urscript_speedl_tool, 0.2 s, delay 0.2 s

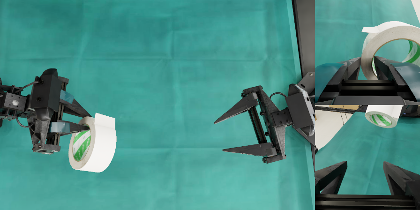R 154 606 71, -95 20 -25, -25 1 97, 54. L -135 638 102, 77 64 -10, -1 -14 -99, 20. Camera 780, 3 98 21, 100 -3 0

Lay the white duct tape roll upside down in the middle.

speedl(in_tool([0.009, 0.062, 0.102, -0.17, 0.13, 0.01]), a=5) # right
rq_move(52) # right
speedl(in_tool([0.062, -0.061, 0.043, 0.10, 0.53, 0.09]), a=5) # left
rq_move(255) # left
